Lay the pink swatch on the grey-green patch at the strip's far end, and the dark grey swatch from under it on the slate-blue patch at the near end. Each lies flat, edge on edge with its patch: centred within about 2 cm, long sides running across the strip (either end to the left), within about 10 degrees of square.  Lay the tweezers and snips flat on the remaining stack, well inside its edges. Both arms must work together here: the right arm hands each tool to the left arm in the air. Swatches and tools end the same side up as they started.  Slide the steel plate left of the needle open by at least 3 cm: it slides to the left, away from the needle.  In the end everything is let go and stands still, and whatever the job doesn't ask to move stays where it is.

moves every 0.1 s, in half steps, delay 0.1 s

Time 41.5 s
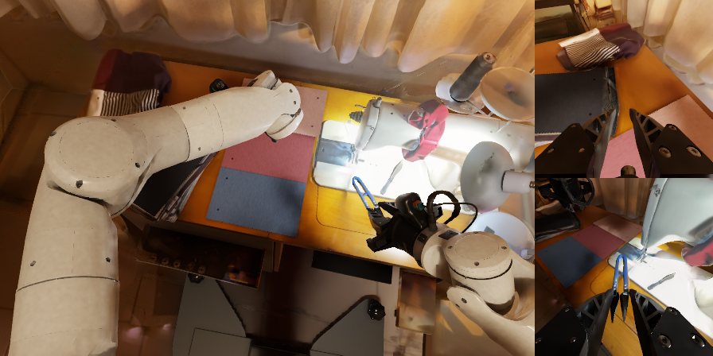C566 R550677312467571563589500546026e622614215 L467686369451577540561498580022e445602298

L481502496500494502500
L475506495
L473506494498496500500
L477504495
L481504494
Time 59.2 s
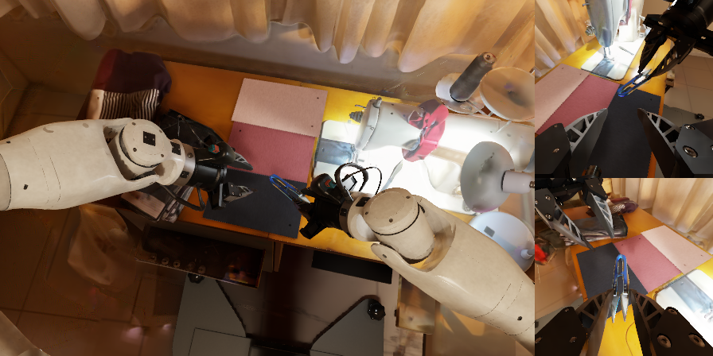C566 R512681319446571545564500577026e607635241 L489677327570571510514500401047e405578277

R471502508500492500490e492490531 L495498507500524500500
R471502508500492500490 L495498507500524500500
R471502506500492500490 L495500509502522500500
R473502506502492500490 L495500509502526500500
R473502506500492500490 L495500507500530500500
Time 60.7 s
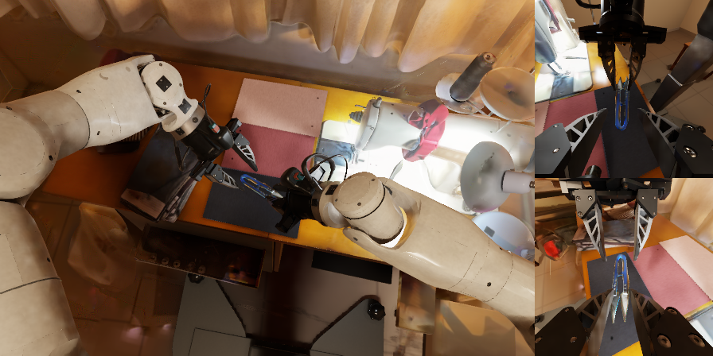C566 R499682322440571537553500585026e602632254 L487678328560571463447500415047e424586292

L509508495
L509506495
L507506495
L507506495
Re503484510 L505506495
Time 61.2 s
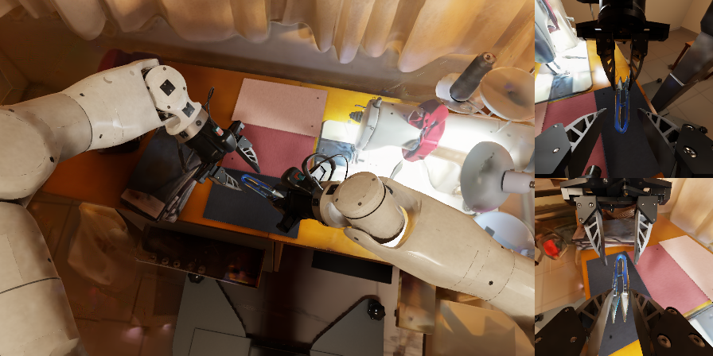C566 R499682322440571537553500585026e602631254 L489680327560571463448500415047e424587292

Re504482512 L505504495
L505506495
L505506495
L505506495
L505506495
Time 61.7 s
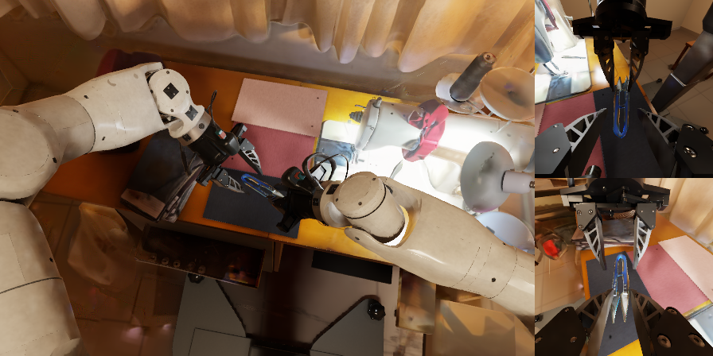C566 R499682322440571538553500585026e603629255 L490681327560571463447500415047e425588292

L505506495
L505506495
Re503486508 L505506495
Re503486508 L503506496
L502504498
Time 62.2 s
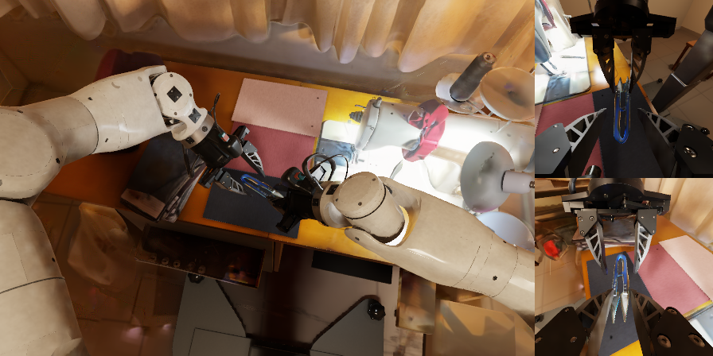C566 R499682322440571538553500585026e603628256 L491683326560571463447500415047e425588292

hold
L502500500500500500460
L500500500500500500460
L500500500500500500466
L500500498500500500478
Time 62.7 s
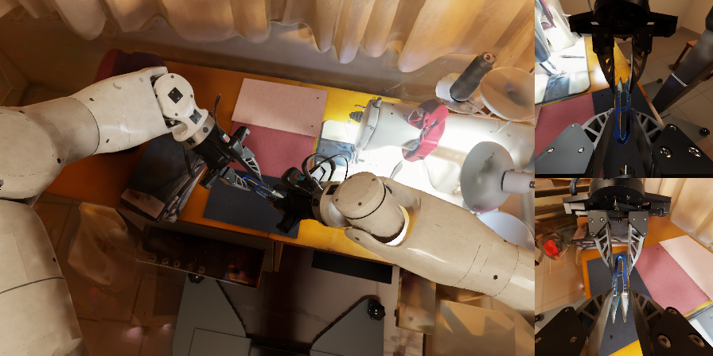C566 R499682321440571537553500585025e603627256 L491683326560571463447500415023e425588292

L500500498500500500478
L500500498500500500478
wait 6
R500500502500500500520
R500500502500500500520
R500500502500500500517
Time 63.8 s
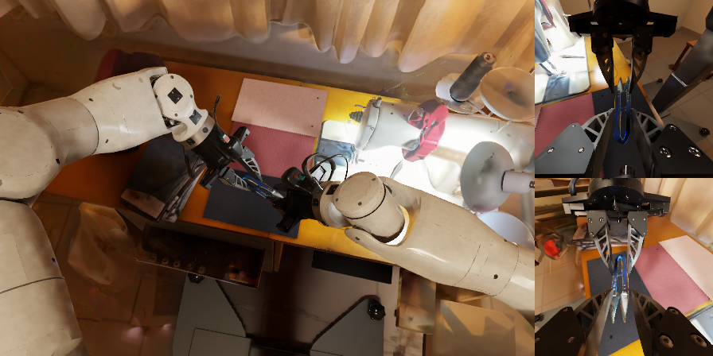C566 R499682322440571538553500585034e603627256 L491683326560571463447500415023e425588292

R497500496 L501500504
R505492491 L501500504
R513484488 L501500504
R512480486
R515484490498504500500 L495500507
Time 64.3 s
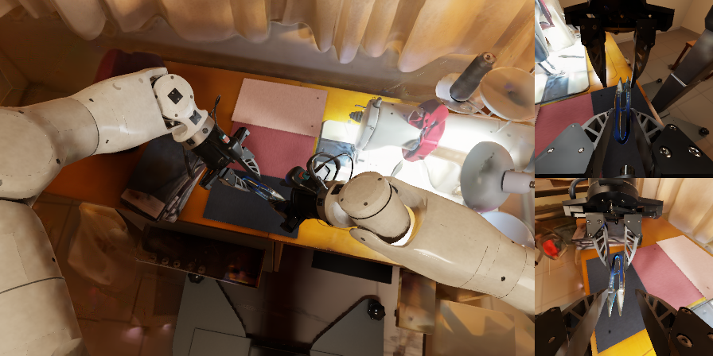C566 R502680321441571538554500584044e605626255 L491683326560571463447500415023e425588292

R521488491498508502500 L487498510
R525492491498510502500 L483498512
R525494489496512503500 L483500512
R517494490496508503500 L487500510
R517500492496510503500e513490488 L483500510500494500490
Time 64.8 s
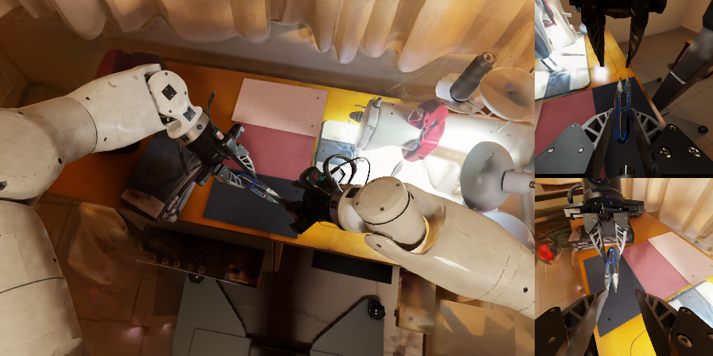C566 R508678320443571542561502580044e609624250 L488683328560571463447500415023e425589292

R518502496496512503500e511492488 L477500511500488500490
R520504495496514503500 L471500512500486500490
R520504495496514503500 L473500510500486500490
R517504494496512503500 L475500509498486500490
R520504495496514503500 L475500507498484500490
